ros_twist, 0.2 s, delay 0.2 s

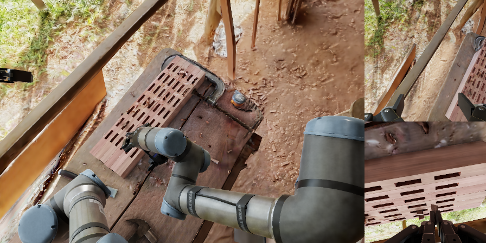R 321 201 126, 28 56 -78, -79 59 14, 7. L 371 467 413, 45 -1 -89, 2 -100 2, 88. Camera 41 0 1004, 37 1 -93, 7 -100 2

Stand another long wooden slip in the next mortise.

right_twist: {linear: {x: 0.001, y: -0.001, z: -0.003}, angular: {x: 0.01, y: -0.02, z: 0.00}}
right_gripper: {position: 0.000}
left_twist: {linear: {x: 0.000, y: 0.000, z: 0.000}, angular: {x: 0.00, y: 0.00, z: 0.00}}
left_gripper: {position: 0.088}
